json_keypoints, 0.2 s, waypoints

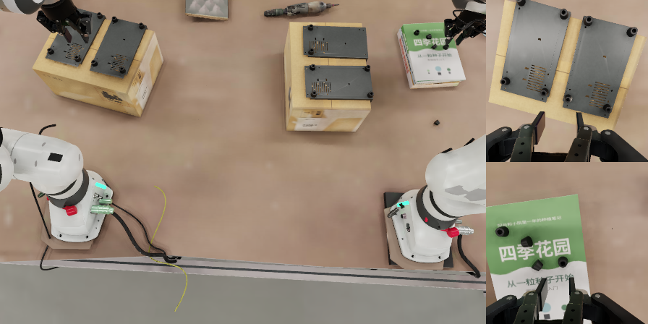R 572 -655 113, -4 -1 -100, 1 -100 1, 32. L 378 509 294, 0 0 -100, 2 -100 0, 44. Camera -278 22 1205, 33 1 -94, 5 -100 1
{"right": {"points": [576.1, -654.0, 232.9, 571.5, -629.5, 112.6, 572.0, -681.4, 113.3]}, "left": {"points": [378.4, 509.3, 413.9, 378.6, 477.1, 293.9, 377.3, 541.5, 293.9]}}

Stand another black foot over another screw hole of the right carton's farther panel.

{"right": {"points": [589.6, -659.8, 217.9, 588.4, -634.2, 97.8, 589.4, -686.9, 98.1]}, "left": {"points": [378.4, 509.1, 413.9, 378.6, 477.4, 293.9, 377.3, 541.1, 294.0]}}
